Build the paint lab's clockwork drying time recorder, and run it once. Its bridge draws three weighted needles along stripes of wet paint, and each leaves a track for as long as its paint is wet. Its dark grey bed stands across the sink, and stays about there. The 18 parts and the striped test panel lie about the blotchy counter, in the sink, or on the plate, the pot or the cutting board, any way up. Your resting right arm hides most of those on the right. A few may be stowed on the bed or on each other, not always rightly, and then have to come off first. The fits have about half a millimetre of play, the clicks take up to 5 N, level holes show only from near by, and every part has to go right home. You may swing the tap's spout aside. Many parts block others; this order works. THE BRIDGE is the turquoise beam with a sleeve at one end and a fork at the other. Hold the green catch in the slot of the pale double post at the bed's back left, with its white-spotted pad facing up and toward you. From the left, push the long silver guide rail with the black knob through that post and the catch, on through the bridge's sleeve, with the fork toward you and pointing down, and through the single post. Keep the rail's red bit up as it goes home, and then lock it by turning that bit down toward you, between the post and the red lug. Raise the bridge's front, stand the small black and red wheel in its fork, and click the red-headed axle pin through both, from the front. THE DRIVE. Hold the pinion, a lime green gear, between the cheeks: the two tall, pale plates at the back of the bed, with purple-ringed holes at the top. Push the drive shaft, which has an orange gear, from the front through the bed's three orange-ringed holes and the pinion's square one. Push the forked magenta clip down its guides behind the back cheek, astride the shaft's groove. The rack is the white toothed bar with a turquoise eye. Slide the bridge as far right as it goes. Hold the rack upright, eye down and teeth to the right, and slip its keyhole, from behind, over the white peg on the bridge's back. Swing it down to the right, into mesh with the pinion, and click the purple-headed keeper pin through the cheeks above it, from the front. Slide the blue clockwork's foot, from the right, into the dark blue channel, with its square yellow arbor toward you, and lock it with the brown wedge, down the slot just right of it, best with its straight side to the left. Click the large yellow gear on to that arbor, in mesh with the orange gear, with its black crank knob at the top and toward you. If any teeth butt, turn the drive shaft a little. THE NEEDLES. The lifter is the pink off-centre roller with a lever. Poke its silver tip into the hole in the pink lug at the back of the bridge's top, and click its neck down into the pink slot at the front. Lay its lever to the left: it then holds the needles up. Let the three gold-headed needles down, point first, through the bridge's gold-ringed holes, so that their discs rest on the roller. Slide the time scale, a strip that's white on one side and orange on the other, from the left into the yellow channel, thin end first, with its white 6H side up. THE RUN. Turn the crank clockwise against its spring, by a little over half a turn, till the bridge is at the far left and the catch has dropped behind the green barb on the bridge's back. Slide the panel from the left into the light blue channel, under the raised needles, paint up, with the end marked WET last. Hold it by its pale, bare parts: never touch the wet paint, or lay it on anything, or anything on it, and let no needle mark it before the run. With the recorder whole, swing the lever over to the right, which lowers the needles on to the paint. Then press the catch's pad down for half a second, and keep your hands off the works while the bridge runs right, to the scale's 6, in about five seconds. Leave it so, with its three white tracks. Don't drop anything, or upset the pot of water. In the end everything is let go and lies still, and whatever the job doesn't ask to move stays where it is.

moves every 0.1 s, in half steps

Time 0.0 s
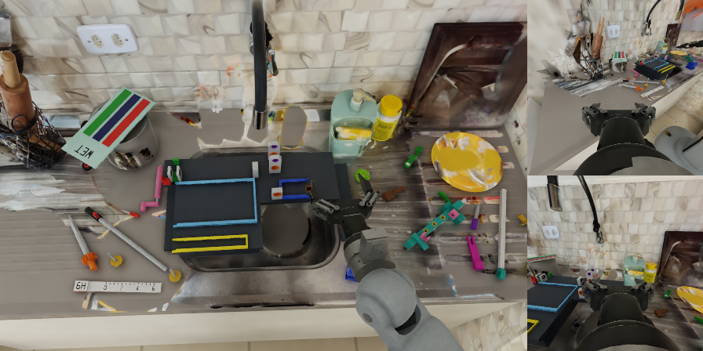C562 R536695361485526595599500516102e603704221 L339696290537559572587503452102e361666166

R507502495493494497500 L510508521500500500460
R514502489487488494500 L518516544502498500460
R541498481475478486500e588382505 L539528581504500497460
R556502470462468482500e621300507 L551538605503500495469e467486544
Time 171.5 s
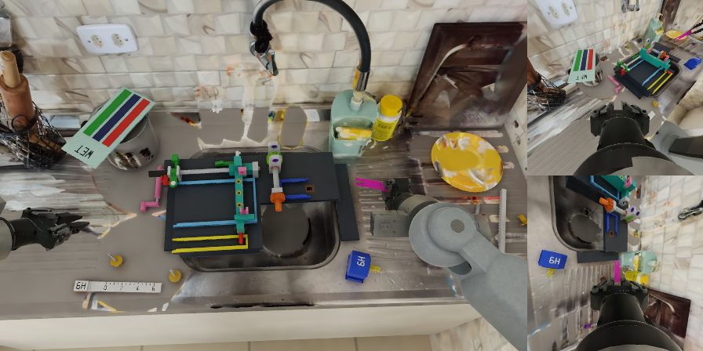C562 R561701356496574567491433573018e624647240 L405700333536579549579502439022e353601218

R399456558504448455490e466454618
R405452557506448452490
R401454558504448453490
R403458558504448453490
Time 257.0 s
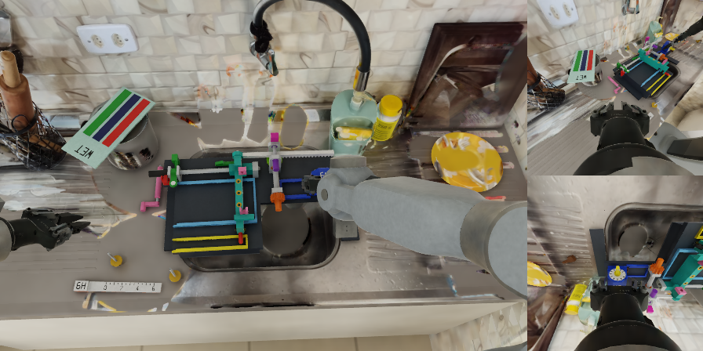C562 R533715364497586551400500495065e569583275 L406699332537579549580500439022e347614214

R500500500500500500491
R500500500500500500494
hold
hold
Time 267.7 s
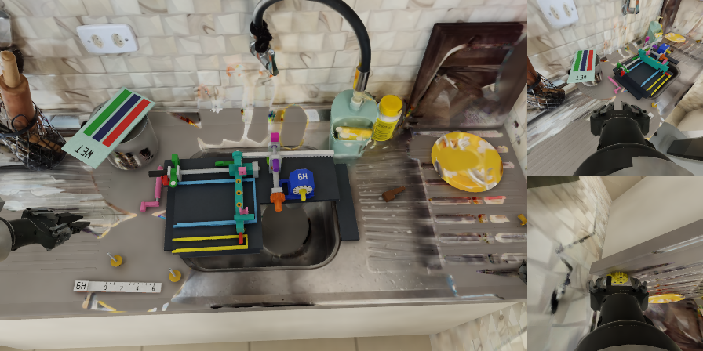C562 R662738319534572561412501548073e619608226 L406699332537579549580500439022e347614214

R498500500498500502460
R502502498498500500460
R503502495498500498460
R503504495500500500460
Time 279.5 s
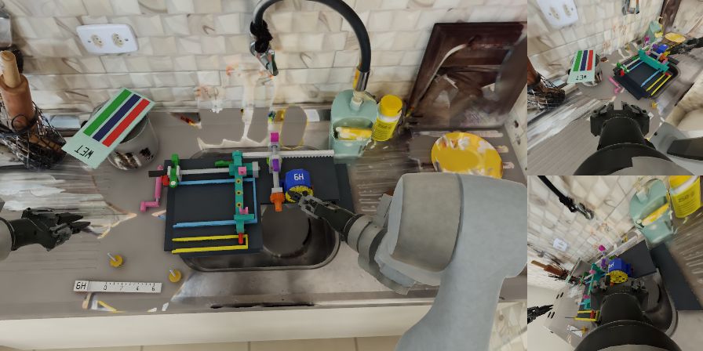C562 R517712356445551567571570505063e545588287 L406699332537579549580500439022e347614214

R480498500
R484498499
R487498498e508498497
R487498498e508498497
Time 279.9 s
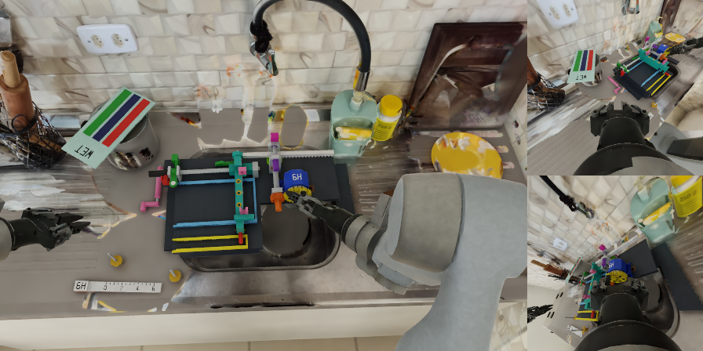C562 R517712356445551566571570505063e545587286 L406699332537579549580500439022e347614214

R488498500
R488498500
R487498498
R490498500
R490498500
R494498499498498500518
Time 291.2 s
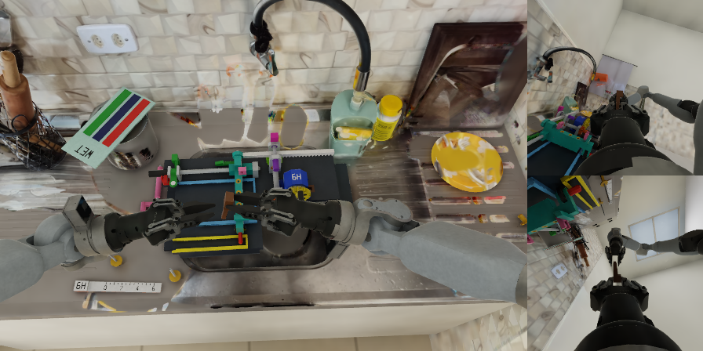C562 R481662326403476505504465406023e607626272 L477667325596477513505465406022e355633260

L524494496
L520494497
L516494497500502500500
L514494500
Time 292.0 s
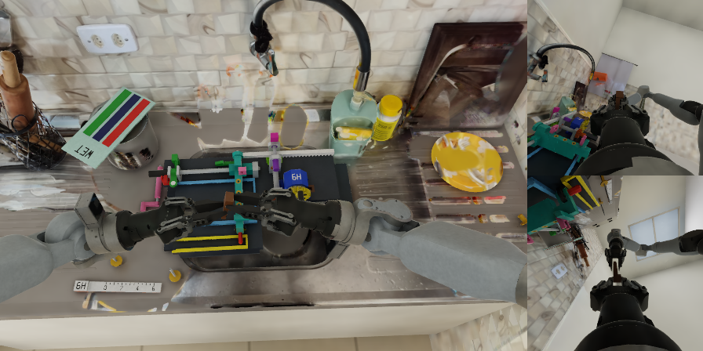C562 R481662326403476505504465406023e607626272 L482666325597478513504465406022e356632262

L506496497e498510500
hold
hold
L502500498500502500478
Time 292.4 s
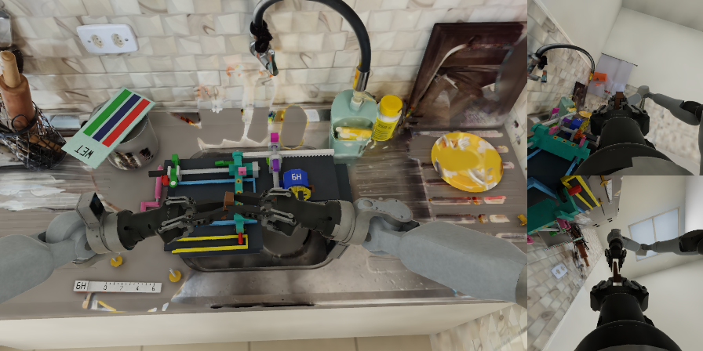C562 R481662326403476505504465406023e607626272 L482666325597478513504465406018e356633262

L502500498500502500478
L502500500500500500487
L502500500500500500487
L502500500500500500487
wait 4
R498500500500500500514
R498500500500500500509
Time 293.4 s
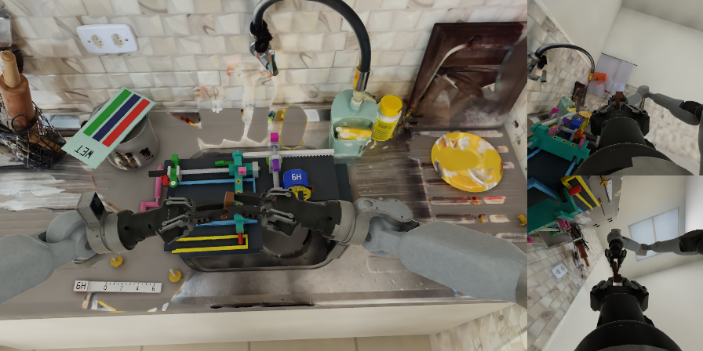C562 R481662326403476505504465406027e607626272 L483666325597478512504465406014e356633262

R500500500500500500507
hold
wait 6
R510502498
R520506499
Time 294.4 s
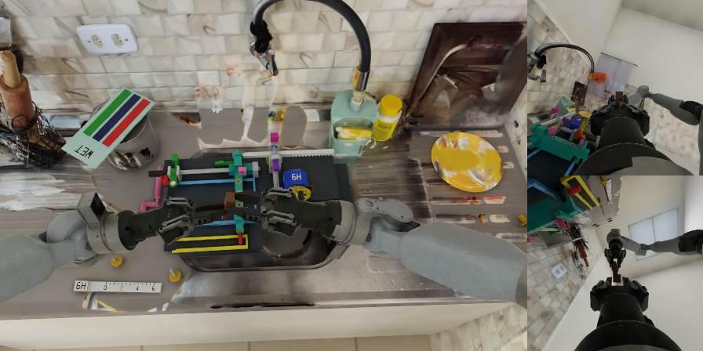C562 R482662326403475504505465406031e608626271 L483666325597478512504465406014e356633262

R545514500
R565518501e537530455
R565520511489506494500e543526442 L497510515502494514490
R554516521478512492500 L495522527503490528490
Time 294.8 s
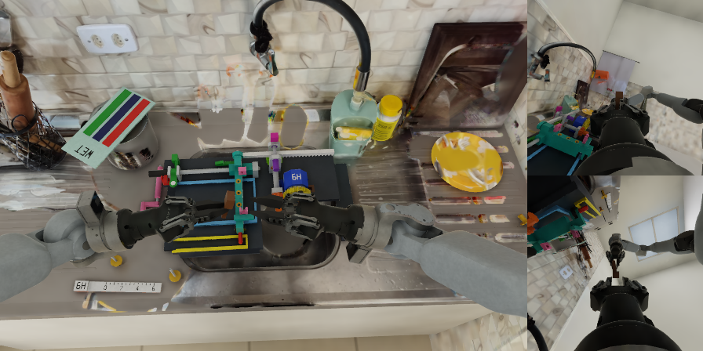C562 R493666326403479507502460408031e614629263 L482668327598484515509466406014e356631261

R531512525465516484500 L494532546506482548490
R513514530453520476500 L492546558511476561490
R503504528449520474500 L490540561513476565490e499446474
R501502528449520474500 L492546558509476565490e513444492
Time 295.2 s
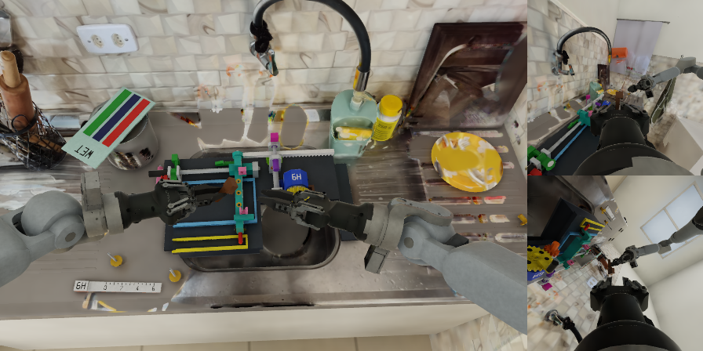C562 R496670334403502526480432430031e618624251 L480679340591526533538483409014e355620256

R499504527449520474500 L498532545509482551490
R499506529449520474500 L501522530507488537490
R499506527451518474500e476432504 L500518512501494520490
R498506525453516474500e463418519 L504504499
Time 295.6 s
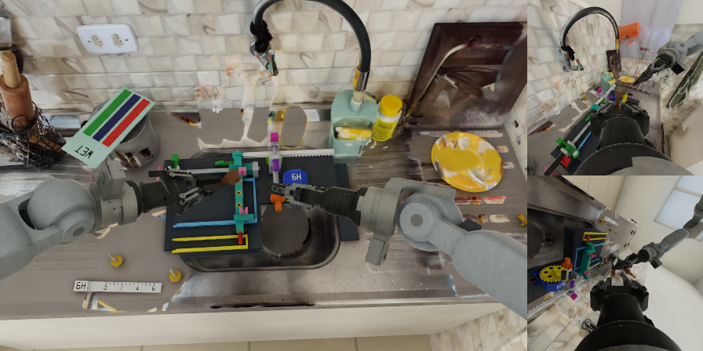C562 R496673340411531533458416466031e617615249 L479682346580543541547496412014e359613257

R500504520466512480500
R501502516481508487500
R501502508491504494500
hold
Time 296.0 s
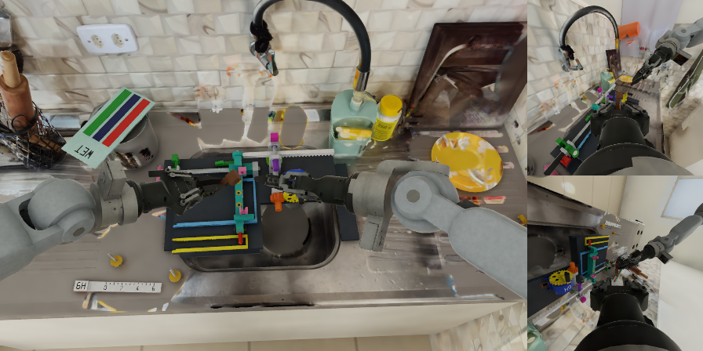C562 R495673342415542532450416480031e612607251 L480683346580544541547496412014e359613257

hold
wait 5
R489508504502498500500
R477514508
R461522511502498498500
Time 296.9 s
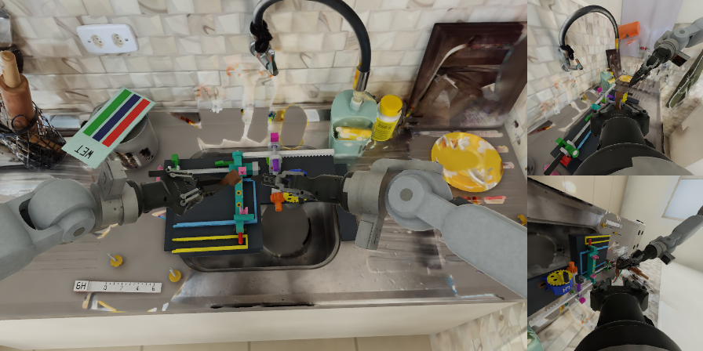C562 R493675343416543532449417478031e610606254 L480683346580544541547496412014e359612257

R458522514
R461520509502496500500
R477514506
R481510507
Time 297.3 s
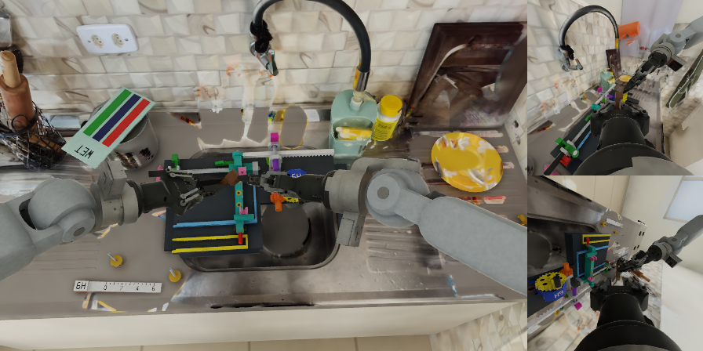C562 R487679345415543532449417477031e605604261 L480683346580544541547496412014e359612257

R479508508
R479508506
R483508505
R487506504
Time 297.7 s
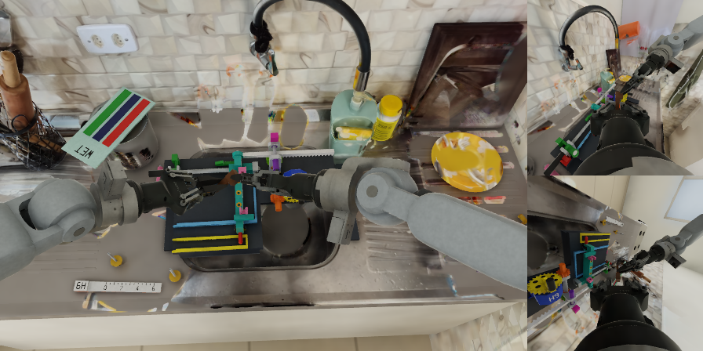C562 R483680346416543531449417477031e603604265 L480683346580544541547496412014e359612257

R487504504
R487504504
R487504504
R490504504
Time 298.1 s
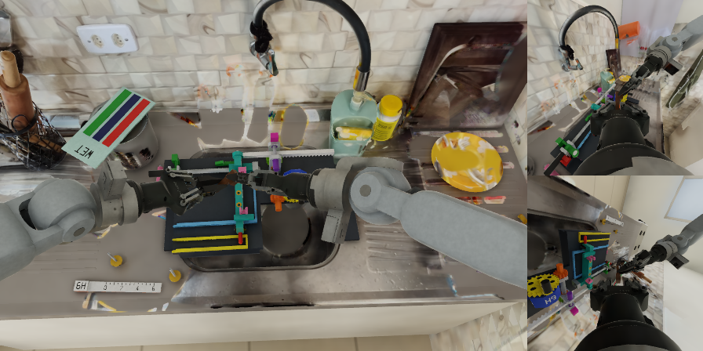C562 R481681347416543531449417477031e601604267 L480683346580544541547496412014e359612257

R494500501
hold
hold
hold
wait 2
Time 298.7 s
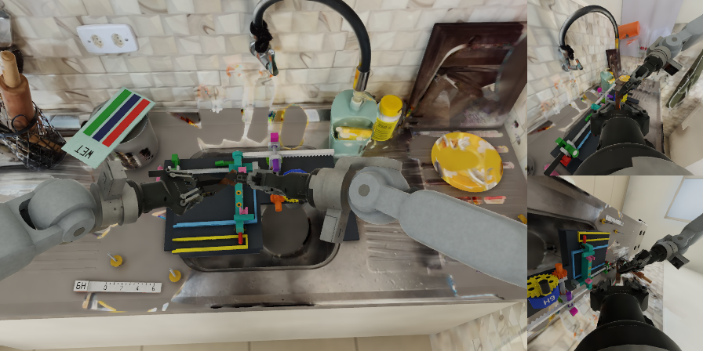C562 R481681348415543532449417477031e601604267 L480683346580544541547496412014e359612257

R500500500500500500469
R500500500500500500469
R500500500500500500480
R500502500500500498488
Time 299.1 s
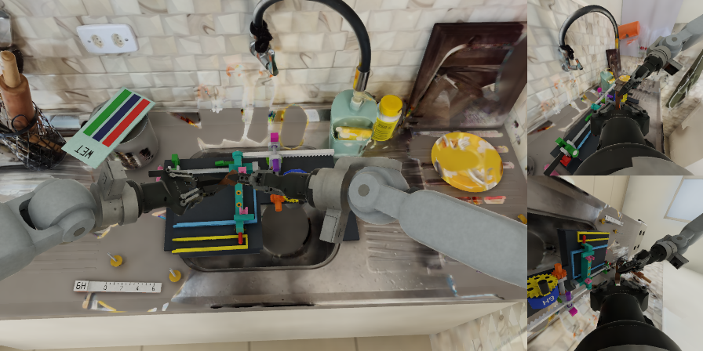C562 R481681347415543531449417477014e601604267 L480683346580544541547496412014e359612257

R500502500500500498488
R500500500500500500488
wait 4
L500498500502500500514
L500498500502500500508
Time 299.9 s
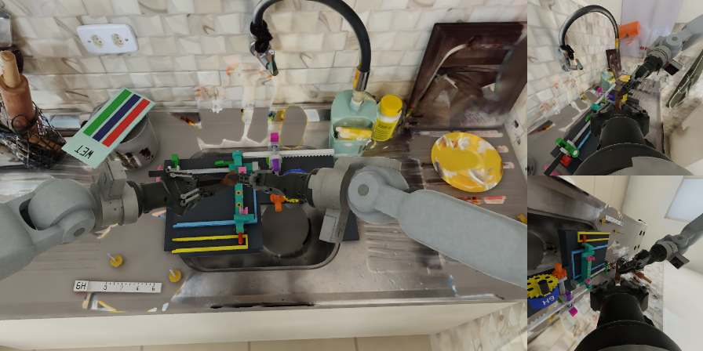C562 R481681347415543531449417477014e601604267 L480683346580544541547496412018e359612257

L500500500500500500506
hold
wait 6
L491494495
L482490491
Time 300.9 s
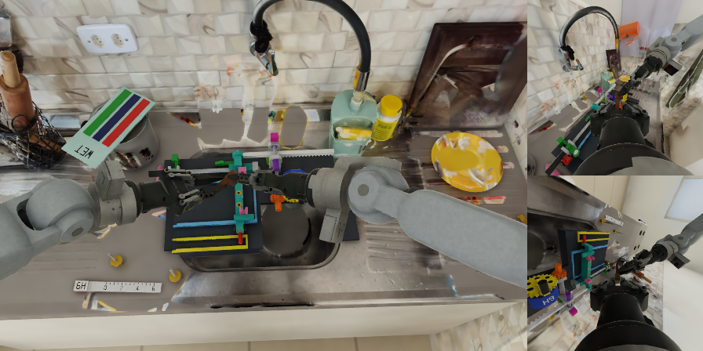C562 R481681347415543531449417477014e601604267 L478682346580544541547496412021e358613255

L460480481
L446474471
R509502503506496497490 L426482472496494503500
R517502505509490494490 L414498472495490507500
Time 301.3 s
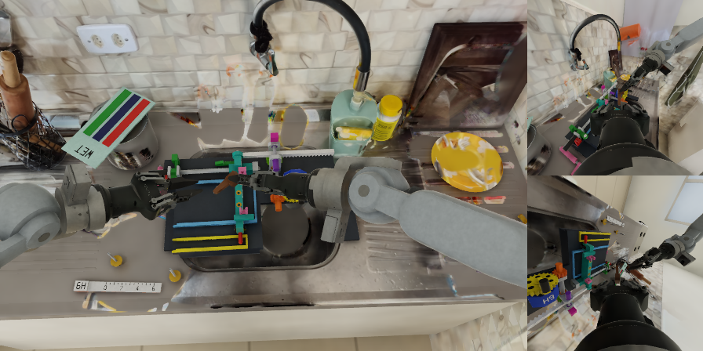C562 R481682347415544530449419473014e601604267 L465678341578546543550496413021e351617242

R539500515519478491490 L398522475490484514500
R557498524530468487490 L388538477487480519500
R577502535536462484490 L385544480487478519500
R583504534539456481490 L383542482487478519500
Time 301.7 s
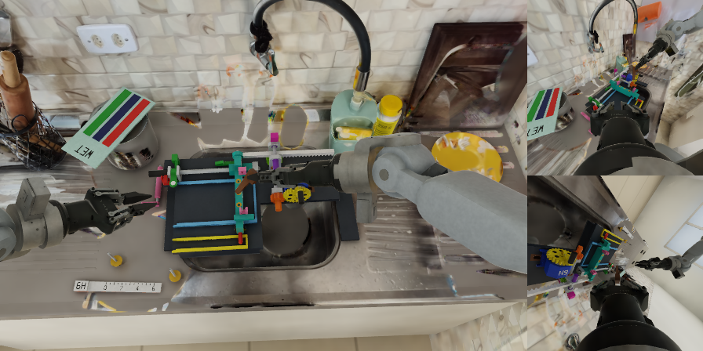C562 R493682349413547516453434441014e602606268 L441686337564560548563496422021e344628226

R587504542541458481490 L385542484485478519500
R586504540541456479490 L385540484485478519500
R582508538541456479490 L383542484487478519500
R578510539541456481490 L365548483486474523500e514414453
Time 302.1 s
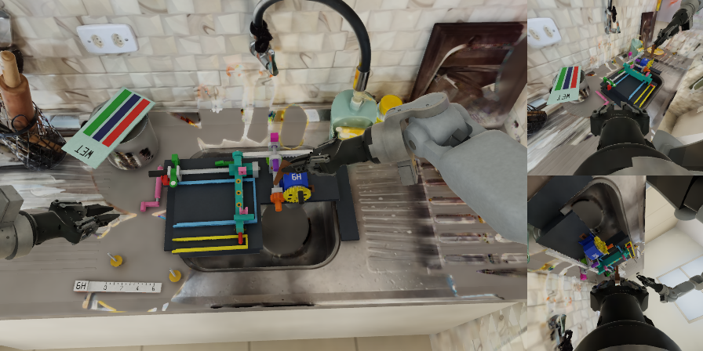C562 R510684355418557502472463412014e599607272 L419694334548572550574498432021e343631217

R575524534541454479490e464496537 L380544485487476520500e518406466
R571532534541454479490e464500537 L419526492492486514500
R564544529539458479490 L471512495497494505500
R557550526535462482490 L490504500e517448503
